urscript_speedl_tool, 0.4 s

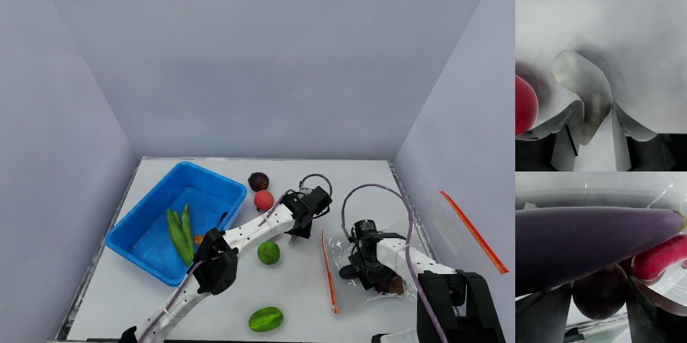R 362 836 285, 32 94 11, 88 -34 32, 49. L 123 826 452, 10 88 46, 97 3 -26, 31. Camera 864, -1 75 66, 100 1 0

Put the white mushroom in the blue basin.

speedl(in_tool([-0.001, -0.004, -0.096, -0.03, 0.04, -0.07]), a=5) # right
rq_move(234) # right
speedl(in_tool([0.070, -0.029, -0.142, -0.08, 0.10, 0.06]), a=5) # left
rq_move(255) # left
